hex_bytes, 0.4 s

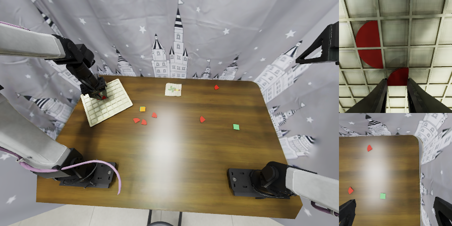R 367 180 231, 2 89 46, 100 1 -6, 90. L -347 451 321, 0 100 -4, 86 2 51, 23. Camera 480, -2 89 45, 100 2 0

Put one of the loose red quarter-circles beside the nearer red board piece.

80080080080080080000080F8098008068037FDDBD
